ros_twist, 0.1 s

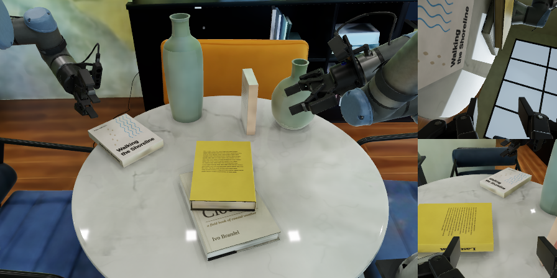R 414 -279 185, 10 88 -46, 99 -11 0, 83. L 523 228 129, -79 -56 -25, -6 -33 94, 47. Camera -297 -59 616, 80 -3 -60, -5 -100 -3

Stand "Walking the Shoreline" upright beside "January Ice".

right_twist: {linear: {x: 0.000, y: 0.000, z: 0.000}, angular: {x: 0.00, y: 0.00, z: 0.00}}
right_gripper: {position: 0.083}
left_twist: {linear: {x: 0.204, y: 0.171, z: -0.092}, angular: {x: -0.66, y: 0.06, z: 0.46}}
left_gripper: {position: 0.049}
